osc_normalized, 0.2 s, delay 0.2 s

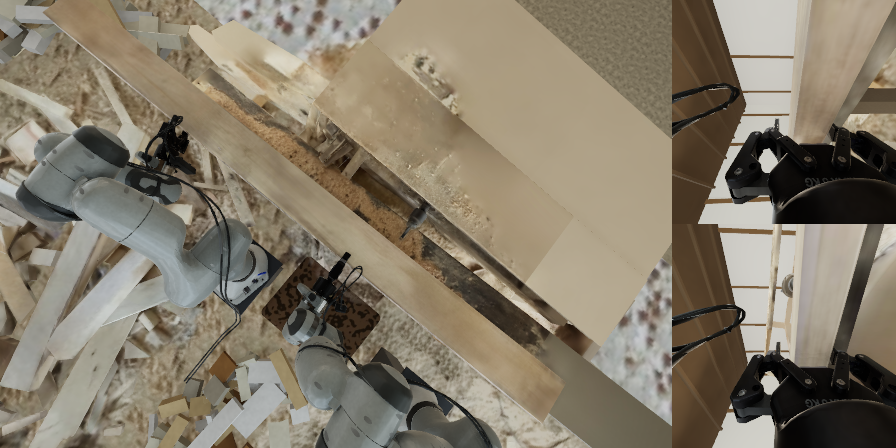R 250 121 47, 100 6 -3, -3 -1 -100, 76. L 250 919 47, 94 33 -3, -3 -1 -100, 76. Camera 196 127 1094, 11 9 -99, 63 -78 0

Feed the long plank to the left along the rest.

[0.004, 0.028, -0.001, -0.004, -0.003, -0.005, -0.71, 0.001, 0.025, -0.002, 0.000, 0.000, 0.000, -0.72]
